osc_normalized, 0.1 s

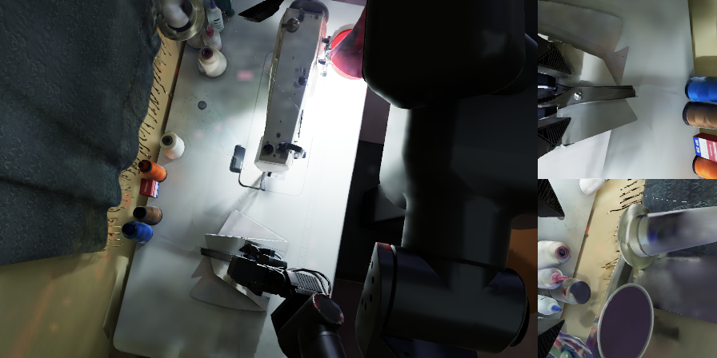R 370 -322 258, 77 25 -59, 30 -95 -1, 103. L 246 265 40, 55 -6 -84, -12 -99 0, 50. Camera 185 208 1141, 3 -15 -99, -98 -20 0

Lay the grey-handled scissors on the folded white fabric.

[0.000, 0.000, 0.000, 0.000, 0.000, 0.000, -1.00, 0.001, 0.002, -0.004, 0.000, 0.000, 0.000, 0.86]
